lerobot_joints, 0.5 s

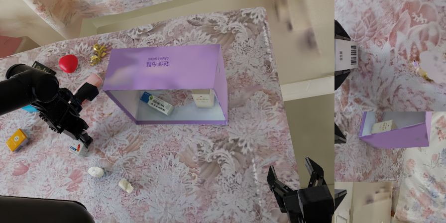R joints 21 -87 59 -129 -42 -31 -45, 252 -270 170, 85 23 -47, 26 -96 0, 69. L joints -73 41 -116 -68 106 68 11, 329 353 26, -29 12 -95, -41 -91 0, 41. Camera 155 -198 890, 29 28 -91, 8 -96 -27
{"right_j1.pos": 21.2, "right_j2.pos": -87.5, "right_j3.pos": 58.6, "right_j4.pos": -128.6, "right_j5.pos": -42.4, "right_j6.pos": -31.2, "right_j7.pos": -44.6, "right_grip.pos": 65, "left_j1.pos": -73.3, "left_j2.pos": 41.0, "left_j3.pos": -116.3, "left_j4.pos": -67.9, "left_j5.pos": 105.5, "left_j6.pos": 67.6, "left_j7.pos": 11.4, "left_grip.pos": 38}

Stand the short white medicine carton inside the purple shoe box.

{"right_j1.pos": 21.2, "right_j2.pos": -87.5, "right_j3.pos": 58.6, "right_j4.pos": -128.6, "right_j5.pos": -42.4, "right_j6.pos": -31.2, "right_j7.pos": -44.6, "right_grip.pos": 65, "left_j1.pos": -74.7, "left_j2.pos": 42.5, "left_j3.pos": -115.9, "left_j4.pos": -70.0, "left_j5.pos": 107.4, "left_j6.pos": 68.6, "left_j7.pos": 13.6, "left_grip.pos": 0}
